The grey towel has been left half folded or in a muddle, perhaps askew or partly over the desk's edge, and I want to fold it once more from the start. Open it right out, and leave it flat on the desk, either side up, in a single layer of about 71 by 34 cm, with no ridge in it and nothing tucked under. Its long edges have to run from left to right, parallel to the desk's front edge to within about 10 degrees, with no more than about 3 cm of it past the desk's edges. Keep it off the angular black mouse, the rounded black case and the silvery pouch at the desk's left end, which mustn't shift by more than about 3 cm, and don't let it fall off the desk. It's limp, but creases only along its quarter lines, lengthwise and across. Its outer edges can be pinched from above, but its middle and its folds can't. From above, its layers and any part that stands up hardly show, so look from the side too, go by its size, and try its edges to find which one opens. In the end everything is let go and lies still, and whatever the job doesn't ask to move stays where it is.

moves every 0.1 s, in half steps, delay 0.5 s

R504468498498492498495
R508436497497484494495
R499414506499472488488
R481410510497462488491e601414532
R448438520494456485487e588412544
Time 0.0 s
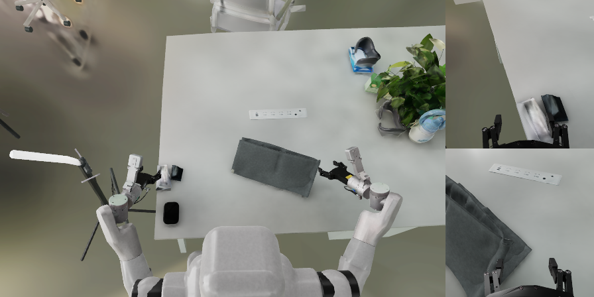C562 R617777375463561570590506542070e609758261 L431775370519559578597501476070e440768250

R429476527493454479491
R401490530494452485488
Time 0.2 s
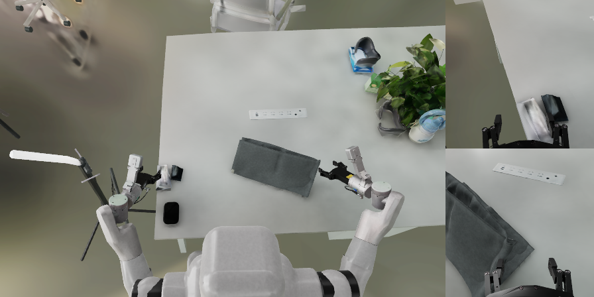C562 R616773374460562568589506546068e612756262 L431775370519559578597501476070e440768250

R399488534494454485492
R401486534496454484489
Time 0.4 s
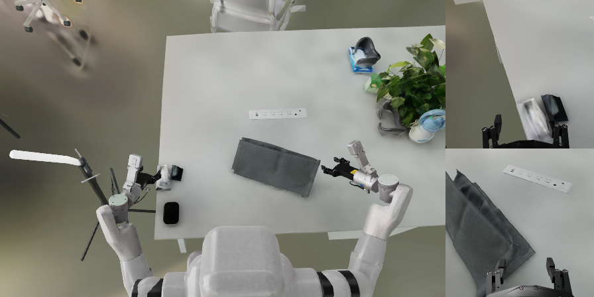C562 R614765375454563562582505556061e619750265 L431775370519559578597501476070e440768250

R404482536496454484492
R427482531499466488493
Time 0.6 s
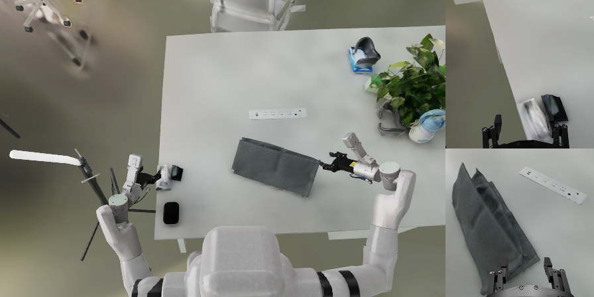C562 R608761376448568552572502569054e627742269 L431775370519559578597501476070e440768250

R451480528501476492500
R474486517501488496500
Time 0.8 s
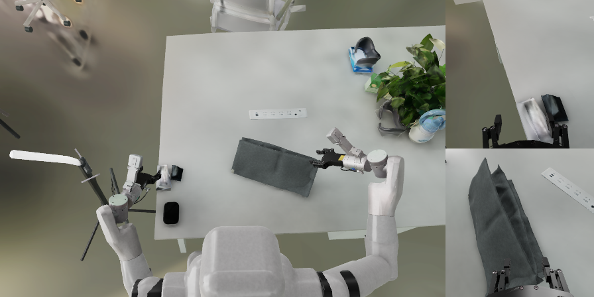C562 R597761379443572540559501580047e629736277 L431775370519559578597501476070e440768250

R491490509
R500494504
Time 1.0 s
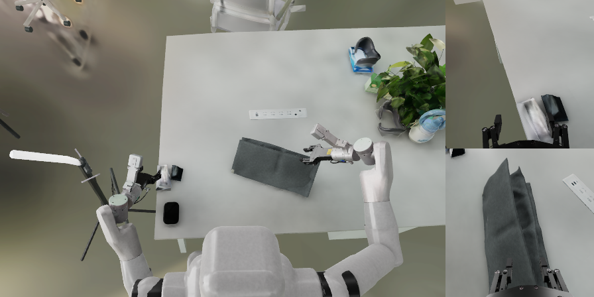C562 R586761381441576528545501590041e630729286 L431775370519559578597501476070e440768250

hold
hold
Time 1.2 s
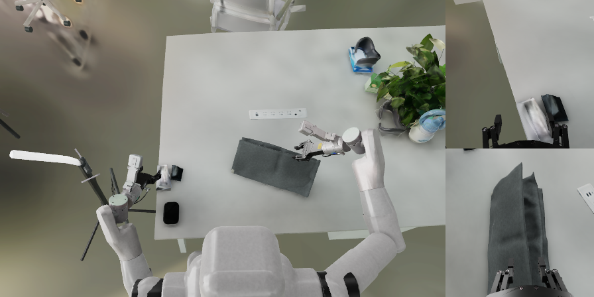C562 R579761384441578521534501594037e630723293 L431775370519559578597501476070e440768250

R500520502
R498542500
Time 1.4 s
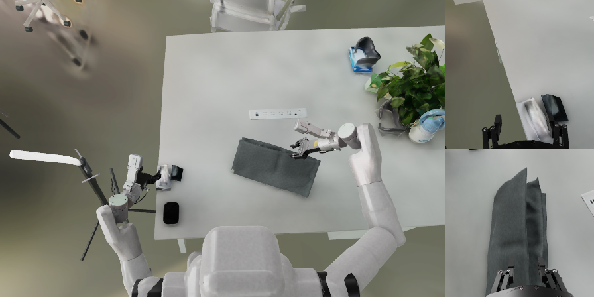C562 R577760385441579519531500595036e629721296 L431775370519559578597501476070e440768250

R496552497
R496550497e505496493
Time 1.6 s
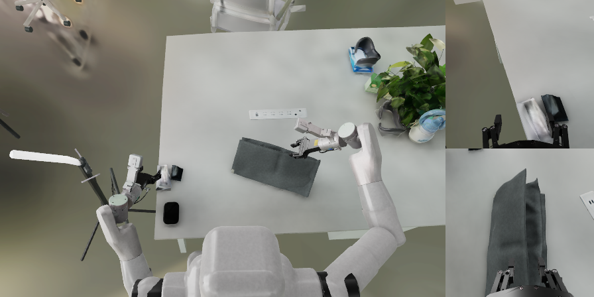C562 R577759385441579519531500595036e629721296 L431775370519559578597501476070e440768250

R498540498e510486497
R508530497
R506510501500502500464
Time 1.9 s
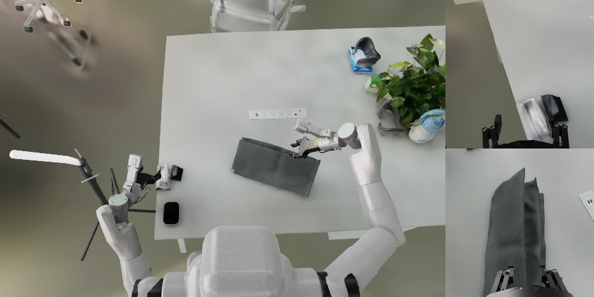C562 R577760386442579520531499595036e629721296 L431775370519559578597501476070e440768250

R502504500500502500464
R502502500500500500477
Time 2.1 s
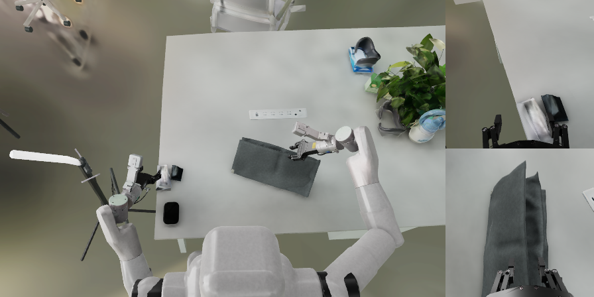C562 R576766386441579520531499595036e629722295 L431775370519559578597501476070e440768250

R500502498498500500491
R500500498498500500491
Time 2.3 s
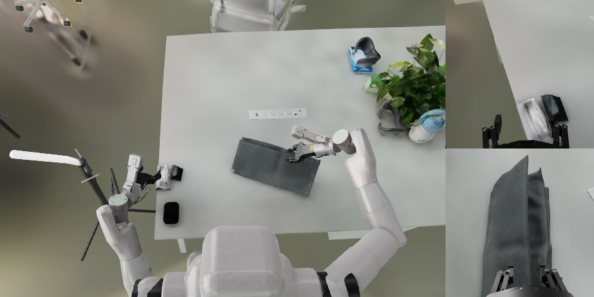C562 R576770385442579519531500595036e630721295 L431775370519559578597501476070e440768250

R498500498500500502491
hold
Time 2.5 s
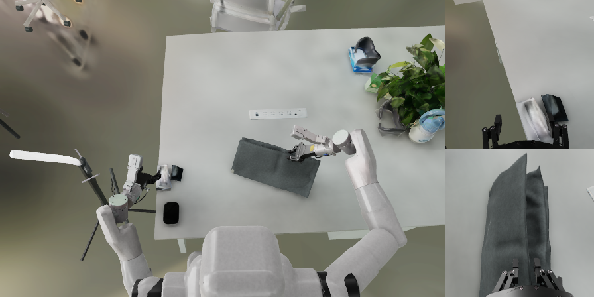C562 R576771385442579520532499595016e630721295 L431775370519559578597501476070e440768250

hold
hold
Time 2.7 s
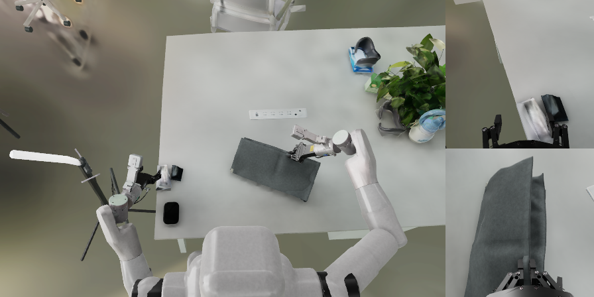C562 R577771385442579520532500595009e630721295 L431775370519559578597501476070e440768250

hold
hold
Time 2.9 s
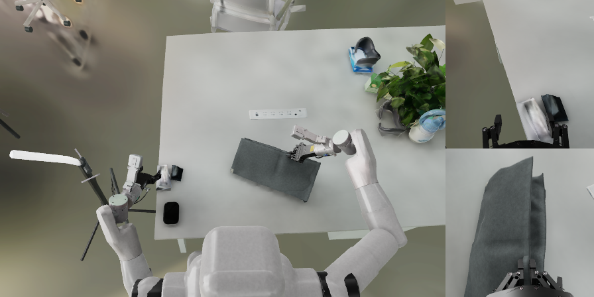C562 R577771385442579520532500595009e630721295 L431775370519559578597501476070e440768250

hold
hold
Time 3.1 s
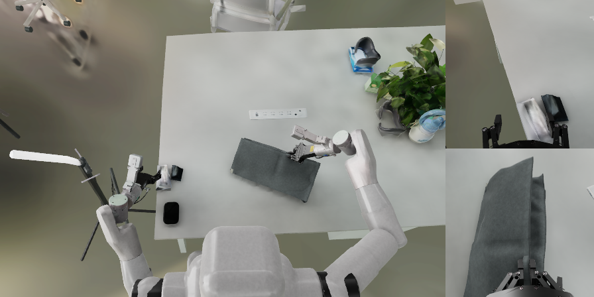C562 R576771385441579520532500595009e630721295 L431775370519559578597501476070e440768250

hold
R485496512500490498491
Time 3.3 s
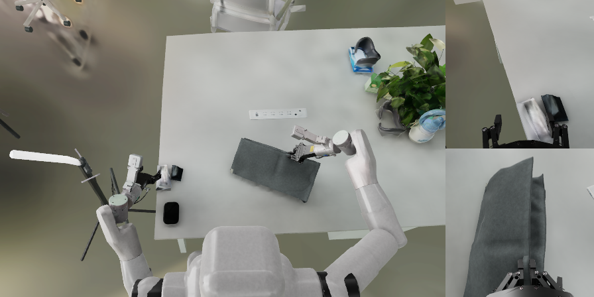C562 R576771385441579520532500595009e630721295 L431775370519559578597501476070e440768250

R467492524500480498491
R439474528502468500491
R426460523506460501491e456458570
R435448482510466501491e499454524
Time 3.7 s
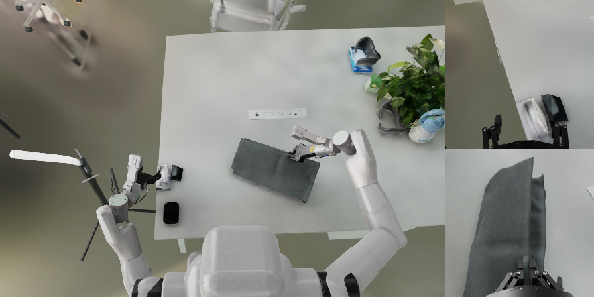C562 R576771385441578520532500595009e630721295 L431775370519559578597501476070e440768250

R460444440512472497491
R483460407510480499491
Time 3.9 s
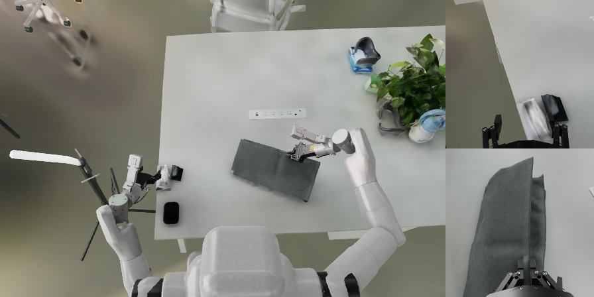C562 R576772385442579518529500596009e629721296 L431775370519559578597501476070e440768250

R495478394508488499491
R508504388508496497491e571470407
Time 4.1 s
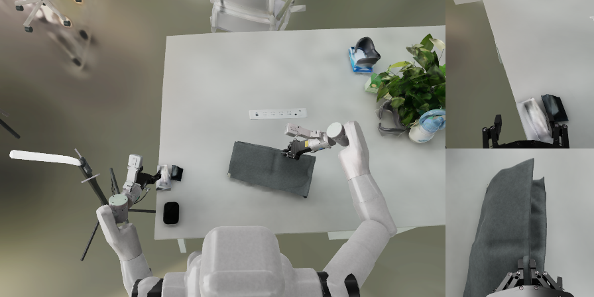C562 R569769388439579509515500599009e624719303 L431775370519559578597501476070e440768250

R510518388508500497491e566462399
R514538387506500497491
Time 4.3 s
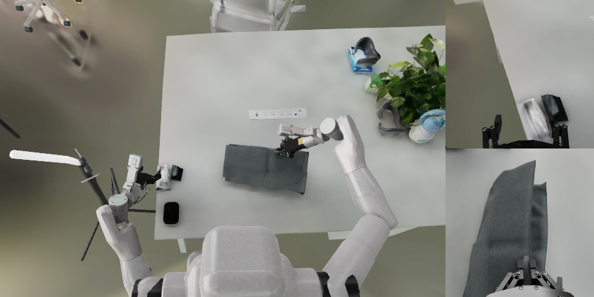C562 R562764385438578505503496600009e624716305 L431775370519559578597501476070e440768250

R513550392506500497491
R514568398506500497491
